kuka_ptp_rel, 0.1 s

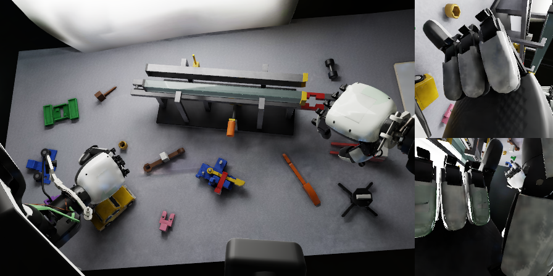R joints -26 -29 41 -63 17 0, 343 -138 168, -45 54 -71, -73 -69 -5, 29, tips 48 100 69, 50 47 74, 23 76 8, 36 74 -7, 49 74 -22. L joints 103 -54 56 -9 -84 111, 297 388 37, 19 17 -97, 63 -78 -1, 20, tips 27 -102 63, 26 -56 65, 13 -81 3, 28 -79 -10, 44 -78 -23. Camera 142 22 852, 28 12 -95, 7 -99 -11

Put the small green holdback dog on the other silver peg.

R: GRIP(35.2)
L: PTP_REL {A1 -0.13, A2 -0.72, A3 0.58, A4 -0.03, A5 0.04, A6 0.19}
L: GRIP(25.3)
